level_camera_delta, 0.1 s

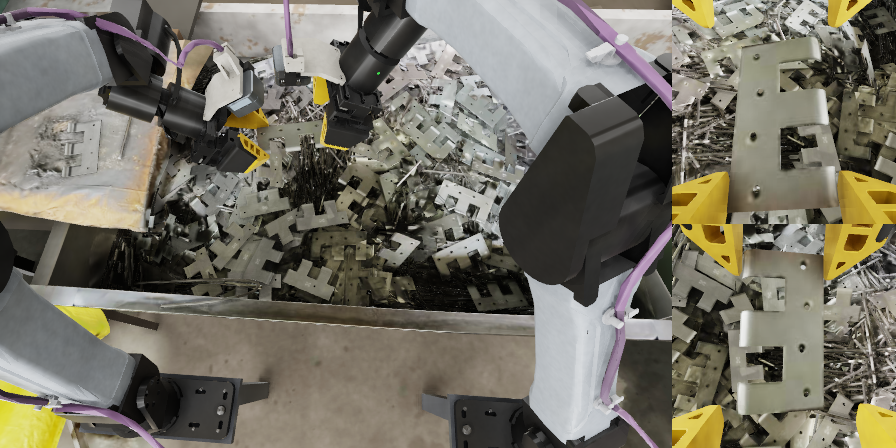R -28 410 332, -53 85 -6, -15 -2 99, 63. L -121 436 316, 77 64 5, 10 -5 -99, 51. Camera 661, -2 92 39, 100 3 0

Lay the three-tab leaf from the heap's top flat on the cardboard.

R560503516502522503497 L456489519500468500459
